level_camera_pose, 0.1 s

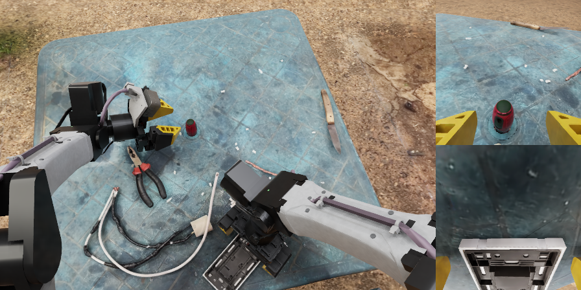R 64 679 98, -17 97 -19, 73 -1 -68, 93. L -105 605 363, 89 30 34, 37 -7 -92, 53. Camera 698, 0 90 44, 100 0 0
R516670274483597481573499432093 L474651341589530534537493408053

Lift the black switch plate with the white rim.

R516670274483597481573499432094 L474649342589529534537496407054
